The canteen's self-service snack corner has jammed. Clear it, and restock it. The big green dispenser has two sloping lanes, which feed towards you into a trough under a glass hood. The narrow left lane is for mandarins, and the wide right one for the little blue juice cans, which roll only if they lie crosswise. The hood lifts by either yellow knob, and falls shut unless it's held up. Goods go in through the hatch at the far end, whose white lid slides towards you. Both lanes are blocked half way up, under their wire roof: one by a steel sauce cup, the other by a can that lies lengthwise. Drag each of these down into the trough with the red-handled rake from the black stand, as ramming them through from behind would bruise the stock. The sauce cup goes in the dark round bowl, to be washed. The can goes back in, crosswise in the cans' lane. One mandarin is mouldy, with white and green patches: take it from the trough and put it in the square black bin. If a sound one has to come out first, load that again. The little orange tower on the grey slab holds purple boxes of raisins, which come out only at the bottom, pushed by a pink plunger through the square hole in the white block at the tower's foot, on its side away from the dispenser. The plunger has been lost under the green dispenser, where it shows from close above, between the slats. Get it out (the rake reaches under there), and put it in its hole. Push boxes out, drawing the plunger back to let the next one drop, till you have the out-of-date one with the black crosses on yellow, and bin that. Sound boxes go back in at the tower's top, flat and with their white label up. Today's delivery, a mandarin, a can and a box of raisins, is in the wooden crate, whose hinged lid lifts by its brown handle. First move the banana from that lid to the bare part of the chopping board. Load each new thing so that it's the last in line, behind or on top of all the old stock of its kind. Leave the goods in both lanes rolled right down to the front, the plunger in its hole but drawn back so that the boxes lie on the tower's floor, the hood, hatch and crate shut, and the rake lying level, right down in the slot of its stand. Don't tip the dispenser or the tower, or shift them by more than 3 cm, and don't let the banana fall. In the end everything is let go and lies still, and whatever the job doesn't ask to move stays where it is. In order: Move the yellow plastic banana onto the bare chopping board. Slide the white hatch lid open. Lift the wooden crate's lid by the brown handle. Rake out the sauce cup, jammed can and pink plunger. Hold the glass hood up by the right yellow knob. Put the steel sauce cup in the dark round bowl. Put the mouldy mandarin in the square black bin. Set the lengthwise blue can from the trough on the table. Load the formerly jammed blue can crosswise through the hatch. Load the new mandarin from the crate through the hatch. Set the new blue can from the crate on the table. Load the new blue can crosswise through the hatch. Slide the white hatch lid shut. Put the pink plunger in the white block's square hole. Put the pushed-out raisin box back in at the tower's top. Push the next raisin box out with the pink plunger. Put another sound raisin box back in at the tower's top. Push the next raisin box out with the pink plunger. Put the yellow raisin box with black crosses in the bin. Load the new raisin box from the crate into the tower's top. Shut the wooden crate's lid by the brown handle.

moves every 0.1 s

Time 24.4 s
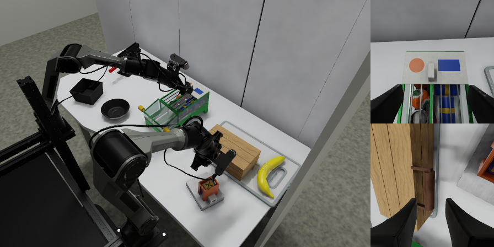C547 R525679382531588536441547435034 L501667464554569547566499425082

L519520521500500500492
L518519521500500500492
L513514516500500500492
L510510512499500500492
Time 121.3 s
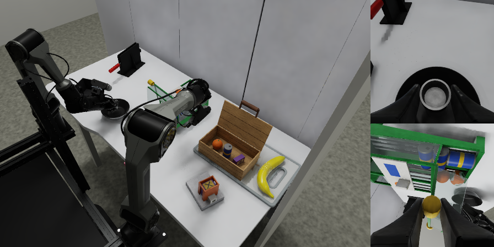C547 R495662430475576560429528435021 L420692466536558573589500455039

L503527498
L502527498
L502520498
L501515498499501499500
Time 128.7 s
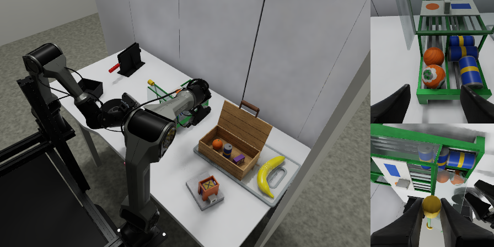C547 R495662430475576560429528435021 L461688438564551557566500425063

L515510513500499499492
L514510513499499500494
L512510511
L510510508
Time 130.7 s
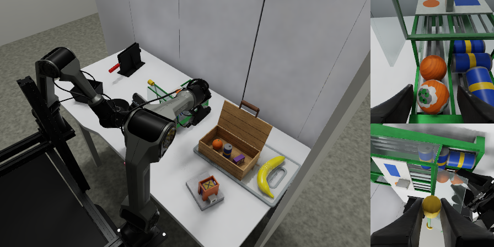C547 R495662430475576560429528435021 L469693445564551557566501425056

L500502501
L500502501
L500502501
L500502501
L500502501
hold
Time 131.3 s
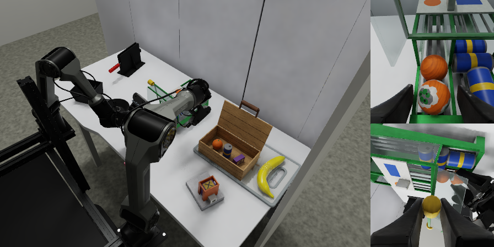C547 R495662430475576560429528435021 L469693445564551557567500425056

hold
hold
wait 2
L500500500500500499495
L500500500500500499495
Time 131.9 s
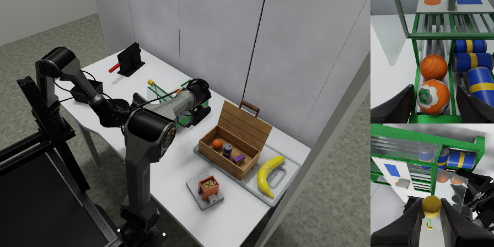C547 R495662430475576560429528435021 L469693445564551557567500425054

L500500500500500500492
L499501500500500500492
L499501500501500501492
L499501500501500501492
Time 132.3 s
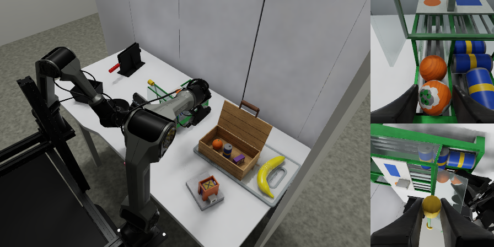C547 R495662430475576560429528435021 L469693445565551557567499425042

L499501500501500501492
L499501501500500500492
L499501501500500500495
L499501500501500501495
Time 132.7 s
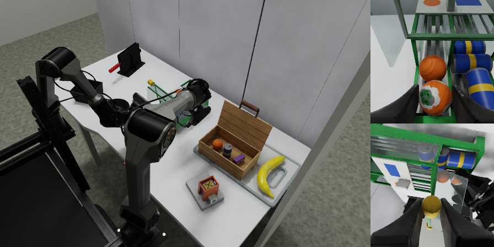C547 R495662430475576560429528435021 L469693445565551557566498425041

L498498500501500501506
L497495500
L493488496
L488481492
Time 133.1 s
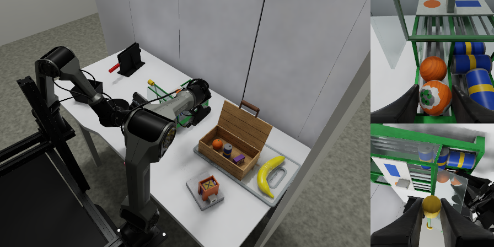C547 R495662430475576560429528435021 L469692444565551557566499425041

L482477486
L476477482
L477482486
L481486491
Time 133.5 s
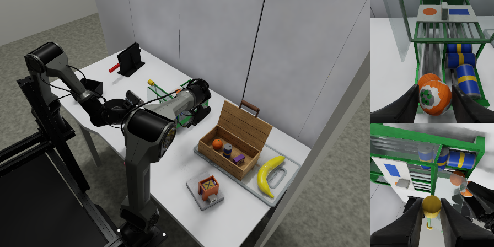C547 R495662430475576560429528435021 L464686439565552555566498425041

L487491497
L491494500
L494496502
L494497502
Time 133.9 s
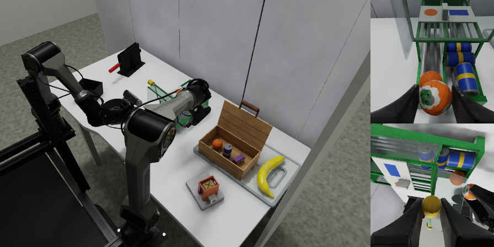C547 R495662430475576560429528435021 L462685438565552556566498425041

L495496502
L495496502
L495496502
L495496502
L495496502
L496497502
L497499501
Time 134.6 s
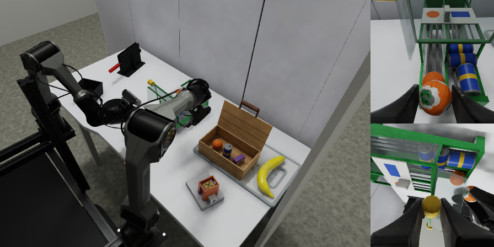C547 R495662430475576560429528435021 L461684438564551557567499425041

hold
hold
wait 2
L495498502498502500500
L490496503497505500500
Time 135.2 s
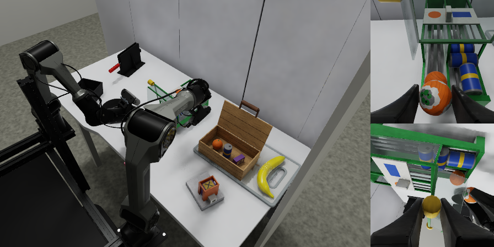C547 R495662430475576560429528435021 L460683439564551557567499425041

L479495508493510500500
L472495511490515500500
L478497508491512500500
L477498509491511500500
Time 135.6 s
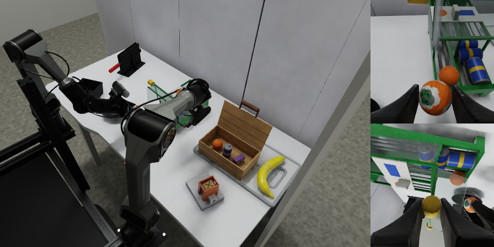C547 R495662430475576560429528435021 L451681443571555545557493418041

L473499512490510499500
L472500513490510499500
L470501514490508499500
L468500514491506499500
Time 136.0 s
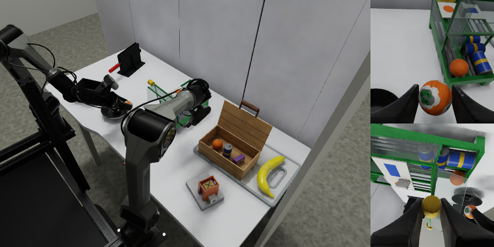C547 R495662430475576560429528435021 L441680449575557533550483415041

L470501514492505500500
L469502515493502500500
L468502516493500500500
L474503512495500501500
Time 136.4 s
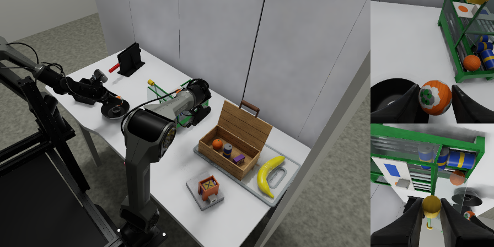C547 R495662430475576560429528435021 L430679455576558530550476417041

L473503514496498502500
L470503517496496503500
L476503513497496503500
L475504513498495504500
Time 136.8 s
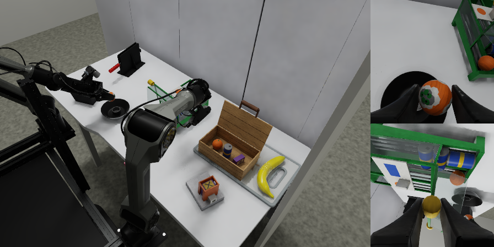C547 R495662430475576560429528435021 L422679461574559533556474421041

L472504516498494506500
L478504512498495505500
L476505512498495508500
L472504516497492510500
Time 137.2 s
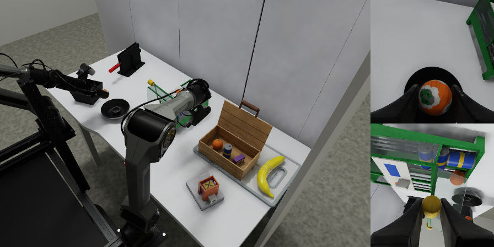C547 R495662430475576560429528435021 L412680466567564538564477426041

L477503514497493509500
L475501516495493511500
L472501520493491514500
L478500516494493511500
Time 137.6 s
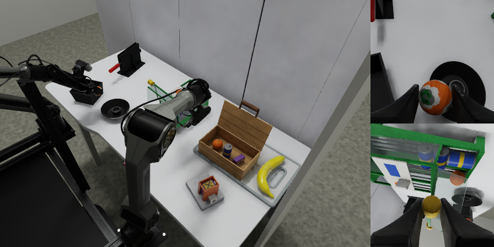C547 R495662430475576560429528435021 L404680472555572542573482434041

L477501516493494512500
L474504517489494515500
L470504520486494518500
L469504520485496519500
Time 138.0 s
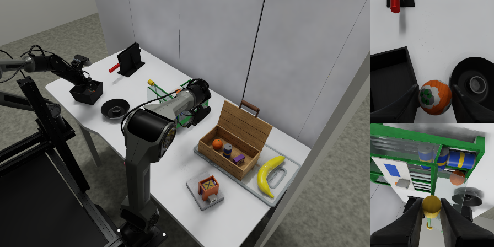C547 R495662430475576560429528435021 L397680478543582539579487440041

L470504519484496519500
L473504516485497517500
L478503512487498513500
L481504509489498511500
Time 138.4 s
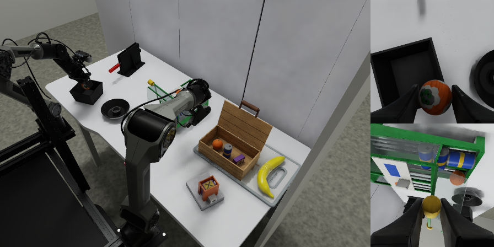C547 R495662430475576560429528435021 L388682484524593526582494444041

L484503508490499510500
L486503507491499509500
L487502506492499508500
L488502505492498507500
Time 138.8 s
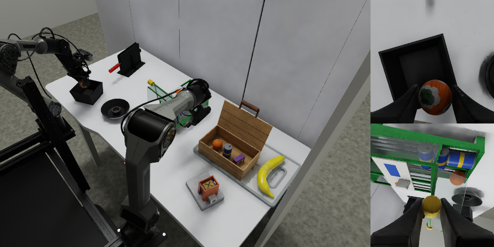C547 R495662430475576560429528435021 L385682486517597519583497444041

L491502503494498505500
L491502503494498505500
L490502503494499506500
L489501504494499506500
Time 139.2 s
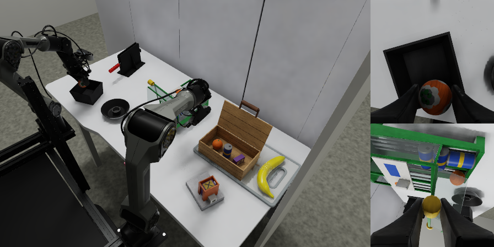C547 R495662430475576560429528435021 L383682488512598515583498444041

L491501503495499505500
L494501501496499503500
L495501500497498502500
L496501499497498502500
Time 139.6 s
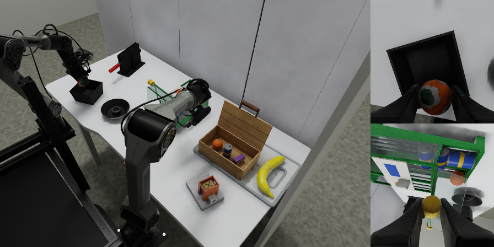C547 R495662430475576560429528435021 L382682488510598514583499444041

L496501499497498502500
L496500499497499502500
L496501499497499501500
L496501500497499501500
L497500500497499501500
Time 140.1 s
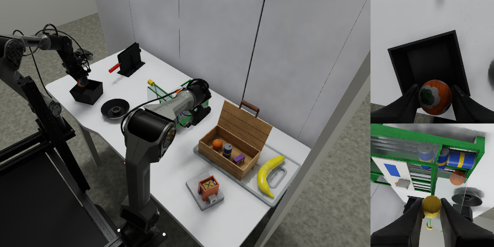C547 R495662430475576560429528435021 L382682488510599514584500445041

L497500500497499501500
L497500499497499501500
L497501499497499501500
L497501499497499501500
L497501499497499501500
L497506499497499501500
L497512499497499501500
L498522500
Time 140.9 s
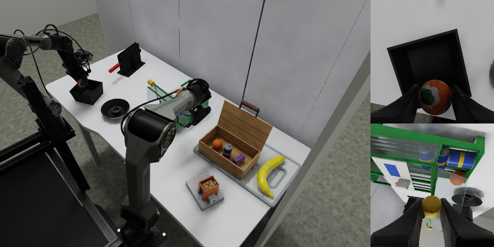C547 R495662430475576560429528435021 L381684488509599512584499445041

L498531500
L498534501
L499533501
L499530501
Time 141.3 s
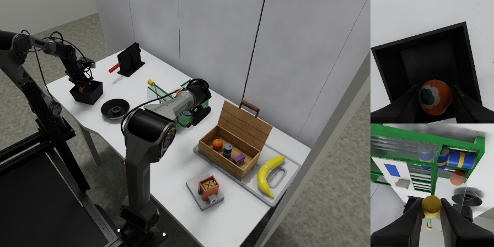C547 R495662430475576560429528435021 L381694488509599511584499446041

L499528501
L499522501
L499517500
L499510500
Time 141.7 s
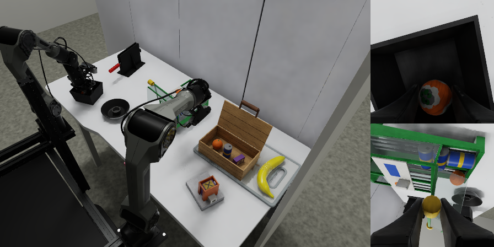C547 R495662430475576560429528435021 L381700489509599512584499445041

L499506499
L499504499499500501514
L499503498499500501514
L499503498499500501508
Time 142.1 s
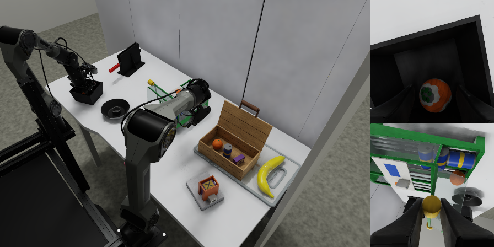C547 R495662430475576560429528435021 L381701489509599512584499445054

L498503498
L498503498
L499503498
L499498498
L499493498
L499480498
L499468499
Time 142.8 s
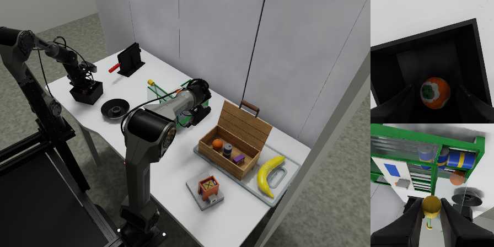C547 R495662430475576560429528435021 L381699489509599513584499446054

L499460499
L498457498
L498465496
L497474496
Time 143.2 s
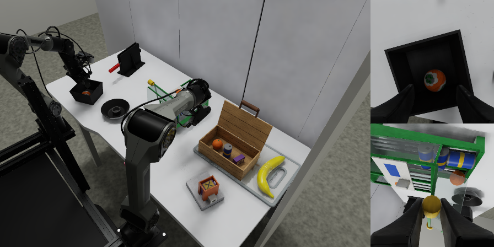C547 R495662430475576560429528435021 L381685489509599512584499446054

L497486496
L498492498
L498496499
L498497500
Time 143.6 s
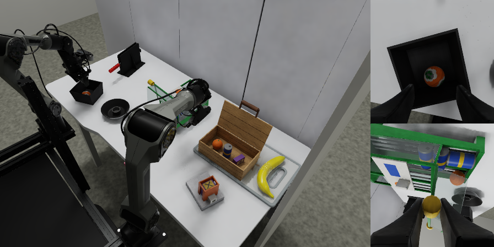C547 R495662430475576560429528435021 L381683488509599512584499446054

L498497500
L498498500
L499498500
L499498500
L498498500
L498498499
L498498499
L498498499
L498498499
L502497496502500498500
L507497494504500495500
L516498487508501490500
L524499480511502486500
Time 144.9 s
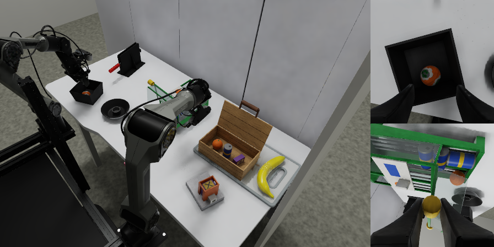C547 R495662430475576560429528435021 L383682485514597517584498445054

L530499478514504482500
L533498478515504481500
L534498478515506480500
L535498478514506480500
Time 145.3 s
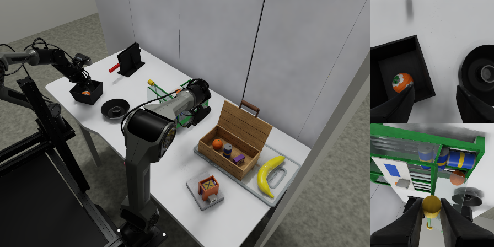C547 R495662430475576560429528435021 L393682477535589531579490439054

L536498477513508480500
L537498476511509480500
L526498484507506486500
L526497484505507488500
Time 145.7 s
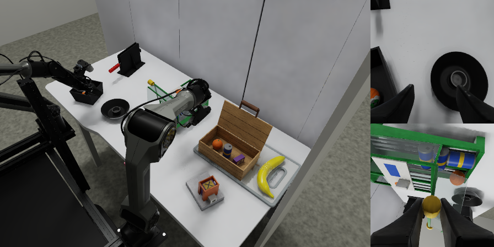C547 R495662430475576560429528435021 L403682470552578535570484431054

L529497481504509488500
L526499483503508489500
L527499482502508490500
L531499479502509491500
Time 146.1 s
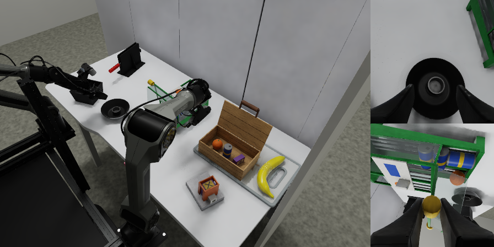C547 R495662430475576560429528435021 L414680463566568530558479421054

L527499482501508493500
L527502482500506495500
L530504480499507496500
L526504483499505497500
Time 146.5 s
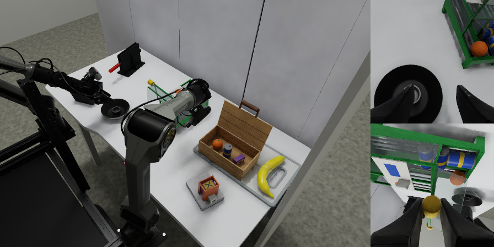C547 R495662430475576560429528435021 L423681456573565522547477415054

L528502483501504498500
L533500482502504498500
L533499484503503498500
L534500484505501499500
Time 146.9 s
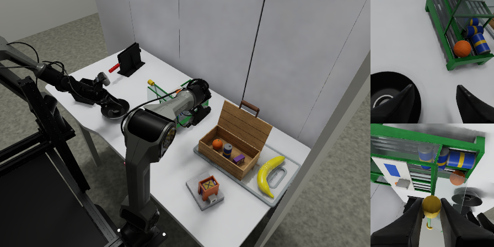C547 R495662430475576560429528435021 L433682449575564517541476412054

L535502483506499500500
L537501482507499500500
L537502483508496499500
L537503482509494499500
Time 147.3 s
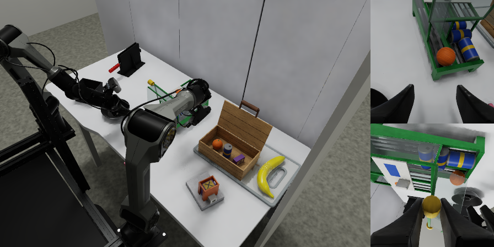C547 R495662430475576560429528435021 L445683442575563521540482410054

L538503482510493499500
L526502489508494499500
L526502489508492499500
L529504487509490499500
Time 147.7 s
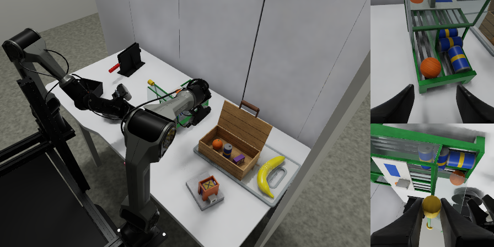C547 R495662430475576560429528435021 L455683437574560529544488411054

L532504484510489499500
L521503490508491499500
L517503493506491499500
L516504494505490498500
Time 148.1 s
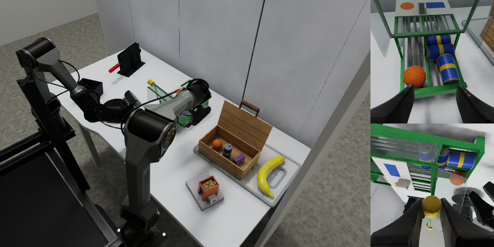C547 R495662430475576560429528435021 L465685431571556542554494416054

L516504494505490498500
L513504494505492499500
L510503496505493499500
L508502497504494500500
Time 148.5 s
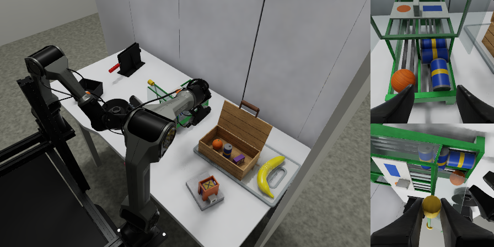C547 R495662430475576560429528435021 L469686429569553549559496420054

L506502498503494500500
L506503498503495500500
L505503498503495499500
L505504497503495499500
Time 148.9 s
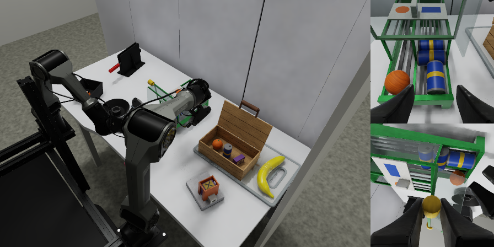C547 R495662430475576560429528435021 L472686428567552553563497423054

L503503499503496500500
L501502500502497500500
L499501501
L498501501
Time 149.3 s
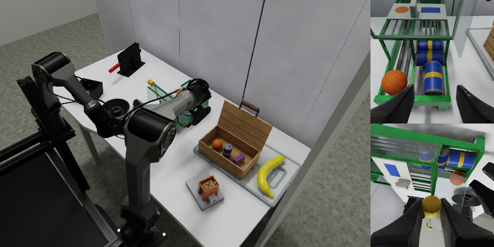C547 R495662430475576560429528435021 L473687427566551555565497424054

L498501501
L498501501
L498501501
L498501501
L499501501
hold
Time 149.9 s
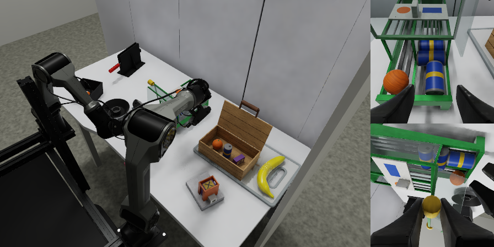C547 R495662430475576560429528435021 L473687427566550556566498425054

hold
hold
L503503503
L507505505500499501500
L512509510500499501495
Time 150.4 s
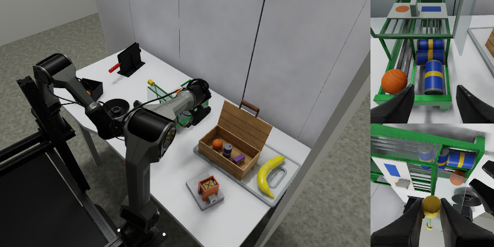C547 R495662430475576560429528435021 L474688427565550557566499425053

L515510513500499501495
L514511513500500501492
L513510510499501501492
L512508507499502500494
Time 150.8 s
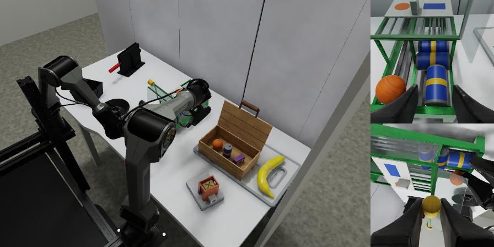C547 R495662430475576560429528435021 L477691432563551558568500427043

L511507505
L510506505
L509505504
L509505505
